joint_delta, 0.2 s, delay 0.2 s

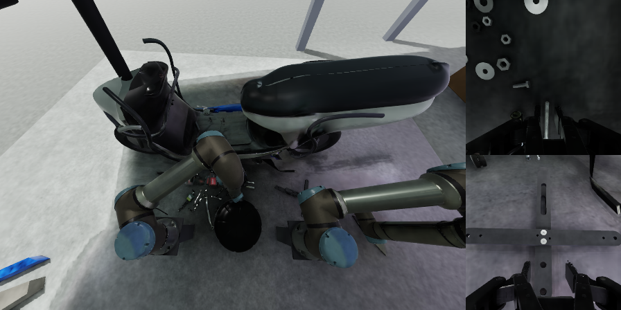R joints 6 -26 118 -149 -75 20, 239 -624 61, 21 57 -79, 95 -32 3, 53. L joints 34 -14 103 -192 -103 41, 383 -91 20, -5 -32 -95, 99 -14 0, 23. Camera 65 1 1120, 46 2 -89, 3 -100 -1

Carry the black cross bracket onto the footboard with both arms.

R500500500500500500499 L490444541499494491529
